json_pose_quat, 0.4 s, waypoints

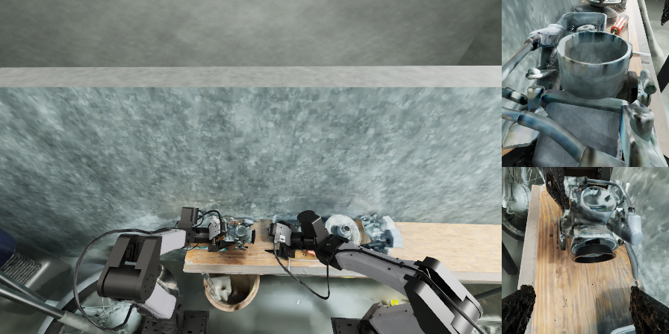R 247 1 126, 23 82 -53, 97 -14 20, 74. L 277 147 79, 19 -90 -40, -98 -19 -4, 54. Camera -88 40 869, 68 5 -73, 4 -100 -2
{"right": {"position": [0.247, 0.001, 0.126], "rotation": [0.245, -0.627, -0.608, -0.421], "gripper": 0.074}, "left": {"position": [0.277, 0.147, 0.079], "rotation": [0.335, 0.639, -0.541, 0.432], "gripper": 0.054}}

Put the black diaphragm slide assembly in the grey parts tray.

{"right": {"position": [0.255, 0.010, 0.128], "rotation": [0.237, -0.629, -0.605, -0.427]}, "left": {"position": [0.263, 0.142, 0.087], "rotation": [0.380, 0.616, -0.529, 0.443], "gripper": 0.014}}
